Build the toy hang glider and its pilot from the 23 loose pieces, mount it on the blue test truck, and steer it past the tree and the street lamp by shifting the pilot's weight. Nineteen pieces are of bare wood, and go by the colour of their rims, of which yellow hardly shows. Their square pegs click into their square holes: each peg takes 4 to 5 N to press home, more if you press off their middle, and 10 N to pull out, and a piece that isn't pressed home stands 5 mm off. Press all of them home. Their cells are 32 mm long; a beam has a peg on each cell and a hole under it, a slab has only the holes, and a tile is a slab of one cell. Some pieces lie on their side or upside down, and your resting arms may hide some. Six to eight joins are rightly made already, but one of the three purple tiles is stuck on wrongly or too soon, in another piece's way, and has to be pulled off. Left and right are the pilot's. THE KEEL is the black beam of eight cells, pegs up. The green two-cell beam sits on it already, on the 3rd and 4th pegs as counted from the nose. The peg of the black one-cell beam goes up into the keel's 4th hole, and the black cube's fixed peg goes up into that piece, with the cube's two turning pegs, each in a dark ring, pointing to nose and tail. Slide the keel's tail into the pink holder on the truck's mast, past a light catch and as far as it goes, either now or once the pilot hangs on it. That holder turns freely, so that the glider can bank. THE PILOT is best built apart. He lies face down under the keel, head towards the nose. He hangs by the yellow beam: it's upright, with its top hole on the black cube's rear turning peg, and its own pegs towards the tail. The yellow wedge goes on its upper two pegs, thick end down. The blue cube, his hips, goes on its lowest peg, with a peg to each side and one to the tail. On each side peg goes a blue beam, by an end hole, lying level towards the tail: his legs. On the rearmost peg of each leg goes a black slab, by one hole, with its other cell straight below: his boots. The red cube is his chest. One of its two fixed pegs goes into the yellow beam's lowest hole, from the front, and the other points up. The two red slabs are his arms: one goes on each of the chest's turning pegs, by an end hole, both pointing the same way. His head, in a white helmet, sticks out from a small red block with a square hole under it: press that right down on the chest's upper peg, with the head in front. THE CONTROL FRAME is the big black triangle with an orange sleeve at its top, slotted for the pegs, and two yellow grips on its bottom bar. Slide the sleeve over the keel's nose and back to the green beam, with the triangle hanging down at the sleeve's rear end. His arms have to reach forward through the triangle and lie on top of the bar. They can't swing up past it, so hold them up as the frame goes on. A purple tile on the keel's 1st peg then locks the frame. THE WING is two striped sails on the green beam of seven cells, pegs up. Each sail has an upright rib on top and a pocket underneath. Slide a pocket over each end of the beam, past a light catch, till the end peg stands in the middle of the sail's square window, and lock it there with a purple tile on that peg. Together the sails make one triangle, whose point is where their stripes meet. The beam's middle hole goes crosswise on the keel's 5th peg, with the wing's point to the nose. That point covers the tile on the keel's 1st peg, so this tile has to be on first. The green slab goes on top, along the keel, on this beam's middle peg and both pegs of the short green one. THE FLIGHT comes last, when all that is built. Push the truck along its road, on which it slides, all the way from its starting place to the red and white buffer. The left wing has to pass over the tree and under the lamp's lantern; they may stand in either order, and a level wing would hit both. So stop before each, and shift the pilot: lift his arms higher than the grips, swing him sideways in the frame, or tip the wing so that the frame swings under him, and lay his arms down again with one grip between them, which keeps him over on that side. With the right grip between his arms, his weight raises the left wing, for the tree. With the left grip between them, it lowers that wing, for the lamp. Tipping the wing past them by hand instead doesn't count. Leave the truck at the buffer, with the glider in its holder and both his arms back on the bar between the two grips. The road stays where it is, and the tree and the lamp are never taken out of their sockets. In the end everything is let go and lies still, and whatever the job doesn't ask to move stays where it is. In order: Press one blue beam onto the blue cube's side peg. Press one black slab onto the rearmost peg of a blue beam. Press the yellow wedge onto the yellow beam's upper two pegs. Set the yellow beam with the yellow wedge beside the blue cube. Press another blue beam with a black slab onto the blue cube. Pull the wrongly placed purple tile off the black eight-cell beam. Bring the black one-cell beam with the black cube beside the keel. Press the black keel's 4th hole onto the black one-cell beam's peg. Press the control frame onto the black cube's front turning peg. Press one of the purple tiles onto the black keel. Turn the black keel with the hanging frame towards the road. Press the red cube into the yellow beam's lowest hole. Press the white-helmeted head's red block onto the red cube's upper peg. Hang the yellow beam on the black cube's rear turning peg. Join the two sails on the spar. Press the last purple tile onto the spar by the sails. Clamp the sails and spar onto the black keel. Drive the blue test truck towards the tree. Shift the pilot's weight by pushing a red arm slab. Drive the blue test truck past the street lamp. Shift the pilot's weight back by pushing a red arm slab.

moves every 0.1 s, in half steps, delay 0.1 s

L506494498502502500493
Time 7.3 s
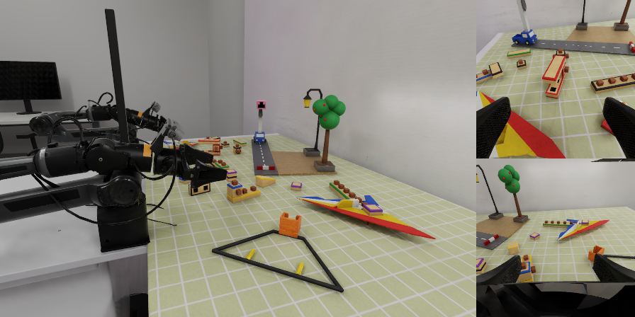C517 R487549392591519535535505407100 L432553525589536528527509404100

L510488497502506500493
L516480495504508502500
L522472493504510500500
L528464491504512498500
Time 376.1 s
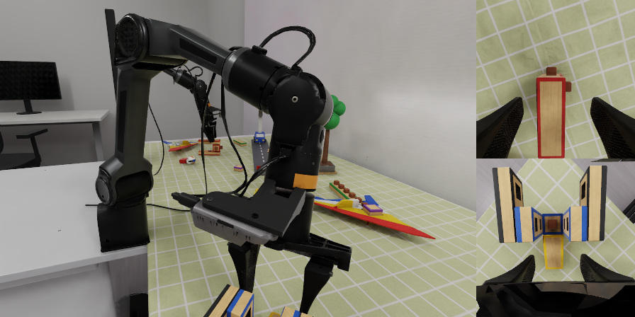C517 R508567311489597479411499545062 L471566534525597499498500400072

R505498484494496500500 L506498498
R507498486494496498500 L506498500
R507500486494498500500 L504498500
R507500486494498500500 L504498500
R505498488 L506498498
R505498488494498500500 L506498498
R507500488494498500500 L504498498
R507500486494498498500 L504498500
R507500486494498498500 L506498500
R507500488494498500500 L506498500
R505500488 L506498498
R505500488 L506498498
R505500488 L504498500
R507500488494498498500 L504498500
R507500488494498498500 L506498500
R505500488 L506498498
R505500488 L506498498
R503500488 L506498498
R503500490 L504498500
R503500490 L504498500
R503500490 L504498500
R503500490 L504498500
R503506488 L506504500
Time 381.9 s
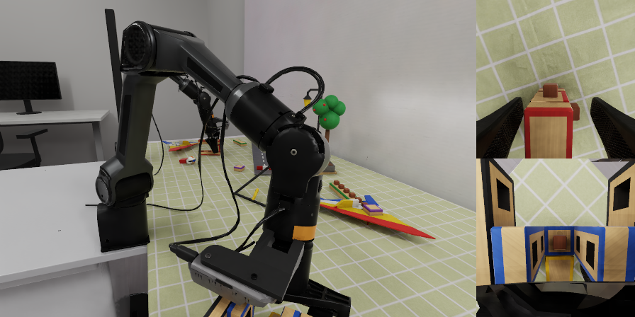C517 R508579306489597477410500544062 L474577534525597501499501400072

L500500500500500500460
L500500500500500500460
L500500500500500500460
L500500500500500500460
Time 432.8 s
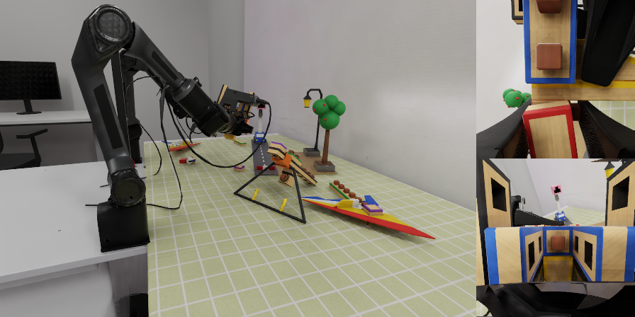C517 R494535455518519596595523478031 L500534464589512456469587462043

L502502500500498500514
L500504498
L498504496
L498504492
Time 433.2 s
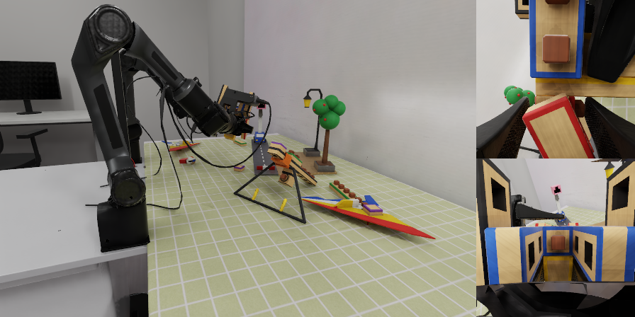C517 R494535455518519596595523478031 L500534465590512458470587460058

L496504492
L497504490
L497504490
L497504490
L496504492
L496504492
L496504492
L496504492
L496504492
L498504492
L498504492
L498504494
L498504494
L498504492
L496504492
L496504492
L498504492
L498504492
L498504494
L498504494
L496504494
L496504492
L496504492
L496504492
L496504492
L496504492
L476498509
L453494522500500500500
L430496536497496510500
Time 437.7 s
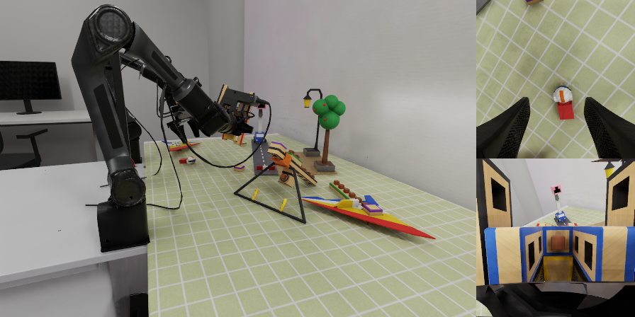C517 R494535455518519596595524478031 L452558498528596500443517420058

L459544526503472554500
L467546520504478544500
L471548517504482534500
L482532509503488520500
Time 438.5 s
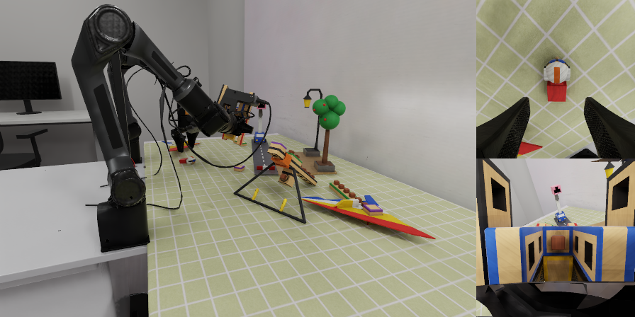C517 R494535455518519596595524478031 L447569502496600505454502411058

L492502504
L492502504
L492502502
L492502502
L492502502
L492502502
L492502502
L494502502
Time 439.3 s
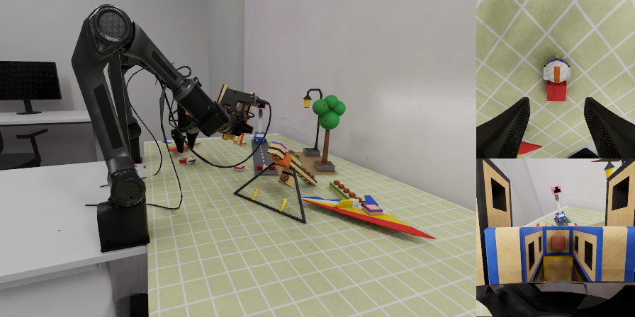C517 R494535455518519596595524478031 L446569502495600504455502411058

L496500502
hold
hold
hold
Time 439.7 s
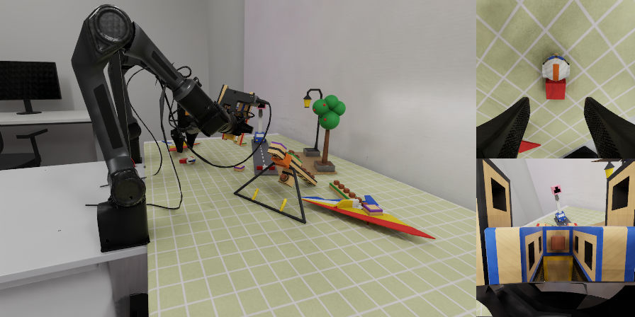C517 R494535455518519596595524478031 L445569502493600505455501411058

hold
L498506502
L498512502
L498518502500502498500
L496522502
L498524502
L500524502
L500518500
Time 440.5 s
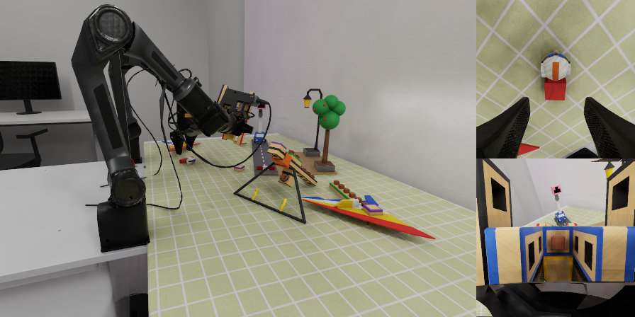C517 R494535455518519596595524478031 L444572502493600505456501410058

L498518502498502498500
L498520502
L498522502
L498524502
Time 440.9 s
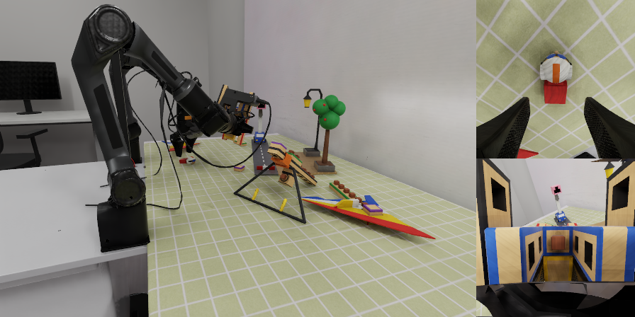C517 R494535455518519596595524478031 L444574503493600504456500410058

L498524502
L498524502
L500522502
L500522502
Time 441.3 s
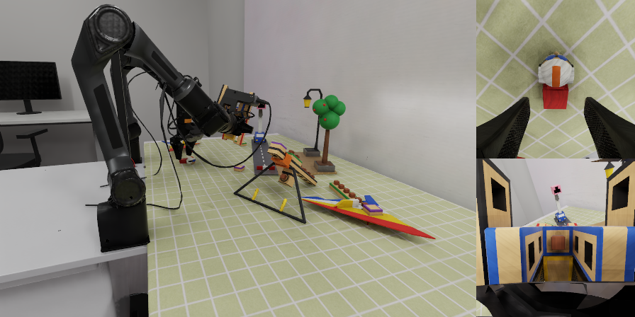C517 R494535455518519596595524478031 L444577503493600504456500410058

L500524502
L500524502
L498522500
L498516500498502498460
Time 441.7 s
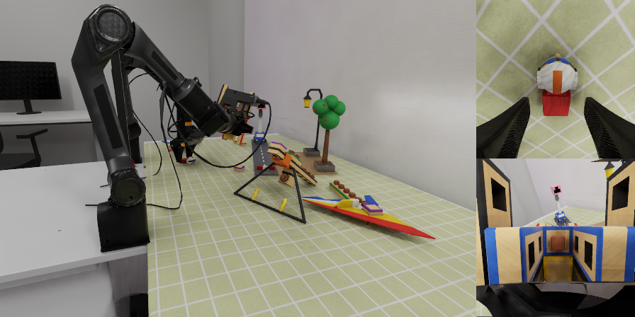C517 R494535455518519596595524478031 L444580503493600504456500410058

L500510500498502498460
L500506500500502498460
L500506500500504498473
L500506500500504498473
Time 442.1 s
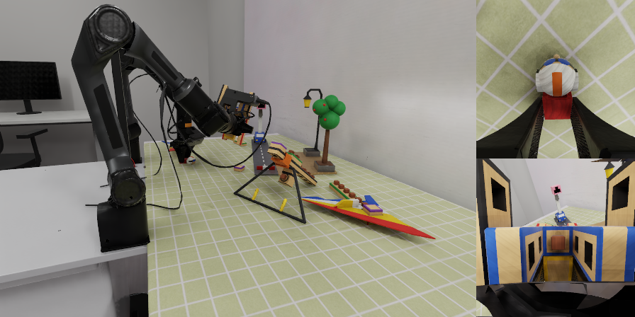C517 R494535455518519596595524478031 L444581503493600503456500410028

L500506500500504498473
L500506500
L500506500
L500506500
L500506500
L500506500
L498506500
L498506500
L500504502
R492502502505506512490 L500476498500498498490
R486506503509510526490 L502446496498496496490
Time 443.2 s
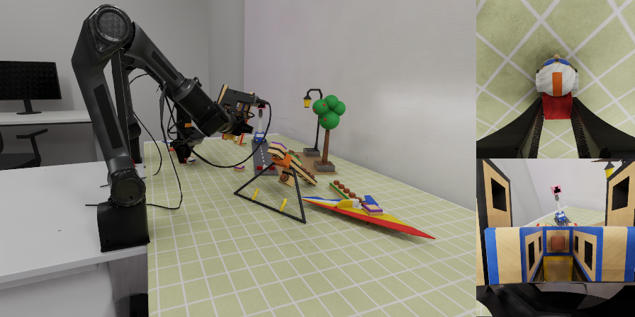C517 R494535455518519596594524477031 L444581503493600503456500410028

R478510503512516543490 L505436488493482484490
R472516505513518551490 L509436480489472473490
R468518504515522559490 L511452473482458463490
R466520504517522561490 L509464472478452461490
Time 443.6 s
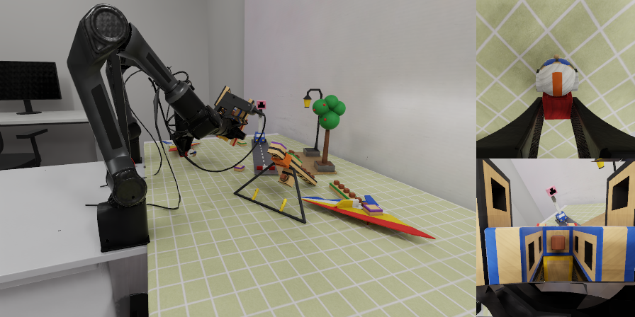C517 R490537456522517596585545472031 L445573501502600500465500406028

R464520502517522563490 L514470469472446457490
R464520502517520563490 L518470465466444454490
R464520502517518565490 L520468463460444454490
R462520504517518565490 L520466461458444456490
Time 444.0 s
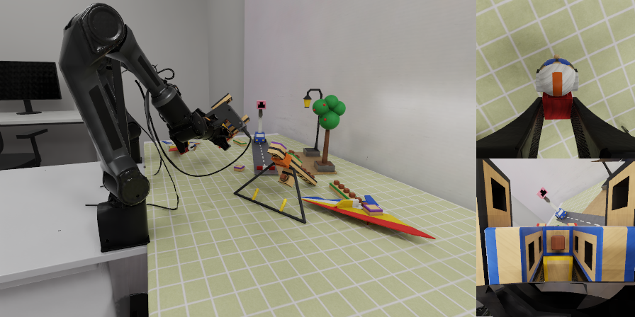C517 R484540457528517595560574469031 L446569497526596489492491401028

R460520504515518565490 L520462461454444458490
R460520504515516565490 L522460461450446459490
R460522504513516565490 L522460461444448463490
R460522504513516565490 L522458461440450467490
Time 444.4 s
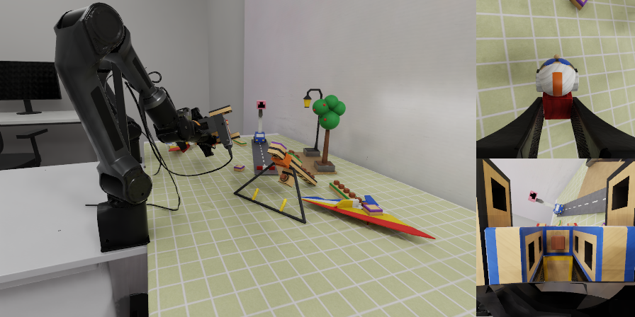C517 R477543458531520593527592472031 L448565491550584479518466408028

R460522504511516565490 L520456461435452471490
R460522502511516563490 L520454461433454473490
R462520502509514557490 L520452461431456478490
R466518500507512550490 L520452463429458480490
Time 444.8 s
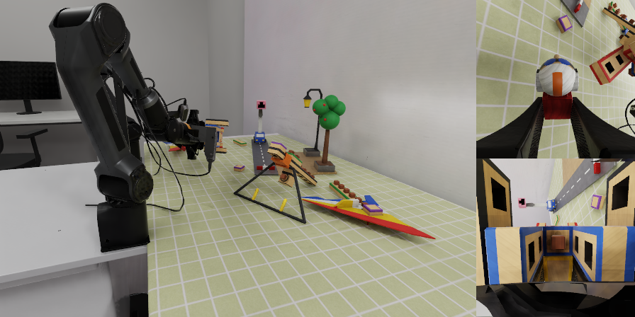C517 R471546459532525591490597477031 L450560484568567470533435431028

R472516501506510542490 L520450463427460484490
R474514501504508536490 L520450461425464486490
R480508501503504522490 L518452459429468488490
R488504501501500512490 L518456461432472492490
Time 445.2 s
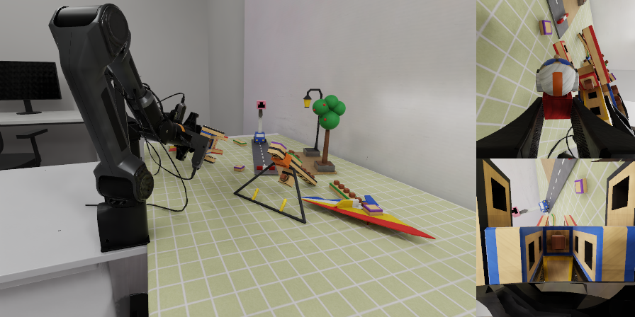C517 R467548459532529590466592483031 L453553478580547463539412471028

R492502502 L520462467438474495490
R494500502 L522466471444476495490
R492500502 L527476475456484494490
R490500501498496496490 L533484480468488494490
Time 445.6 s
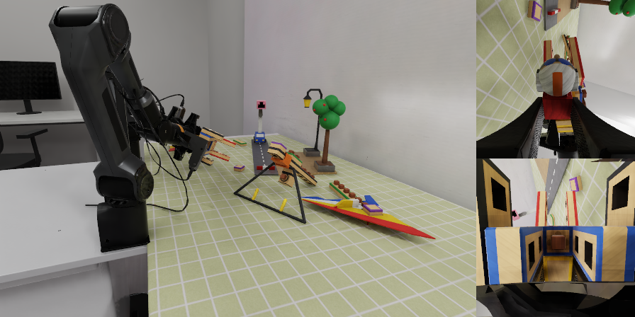C517 R467548459532530590461591484031 L456549472586534462540408506028

R490500501498496496490 L537492482482496495490
R494500502498496496490 L541490484490500491490
R494500502498496496490 L531486488494502492490
R494500502498496496490 L519482489496502492490
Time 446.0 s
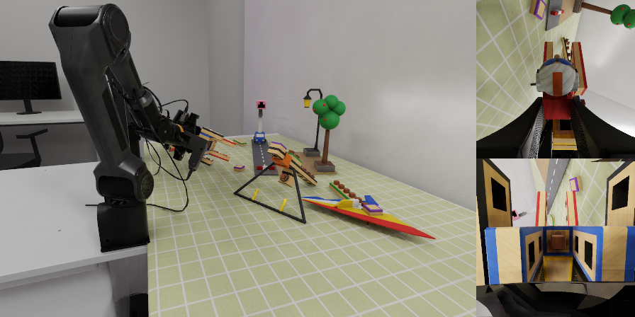C517 R466548459532530590461591484031 L460551471587532463540410516028

R492500502498494496490 L511480491496502492490
R492500502498494496490 L508482492496502494490
R492500502498496496490 L508482492496502494490
R492500502 L508482492498502494490
